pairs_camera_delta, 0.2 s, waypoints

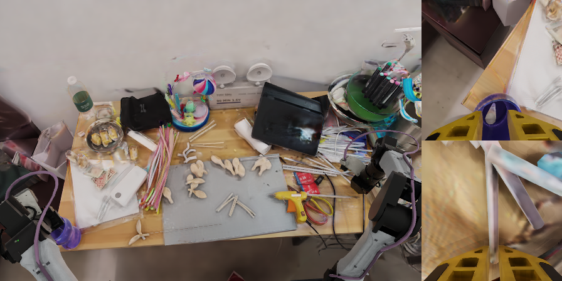R 529 167 1115, 0 50 87, 77 -55 32, 7. L -474 222 880, -35 1 94, 78 -55 30, 21. Camera 1061, 0 -50 -87

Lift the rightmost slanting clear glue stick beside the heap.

R: position x=-1 y=+0 z=+1 rotation rx=-0.4 ry=-0.2 rz=-0.2 grip=-1 | L: position x=+0 y=-1 z=-1 rotation rx=+0.2 ry=-0.1 rz=+0.3 grip=+1
